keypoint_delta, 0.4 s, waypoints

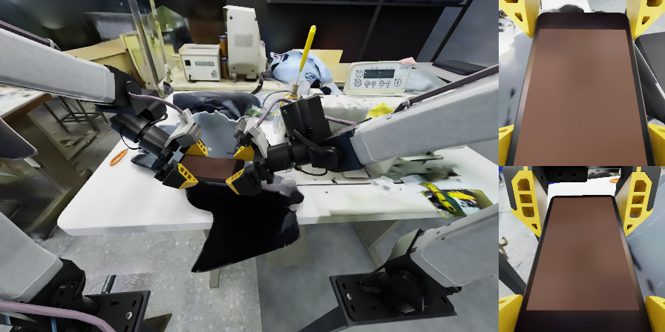R -28 294 313, -89 43 12, 14 1 99, 81. L -118 305 325, 77 63 -11, -11 -4 -99, 81. Camera 428, 1 67 74, 100 -2 0

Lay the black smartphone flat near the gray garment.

R500501500503500517499502483 L500497499503502522500497481
